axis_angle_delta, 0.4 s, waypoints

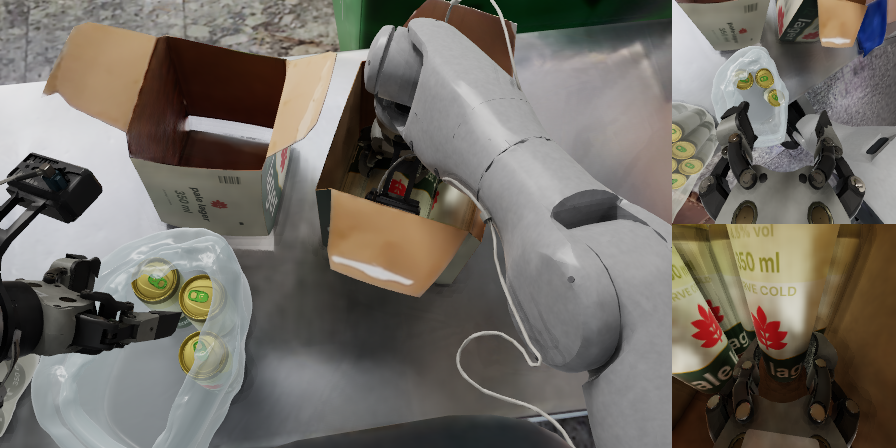R 565 -122 70, 0 2 -100, 41 91 2, 61. L 342 170 332, 24 -49 -84, -48 -81 33, 85. Camera 180 7 912, 35 -4 -94, -12 -99 0

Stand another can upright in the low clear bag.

right position: 0.0 -0.9 15.7; rotation: -0.91 -0.32 -0.27 1.6; gripper: 3.2
left position: 0.0 0.0 0.0; rotation: 0.52 0.53 -0.67 0.1; gripper: 8.6
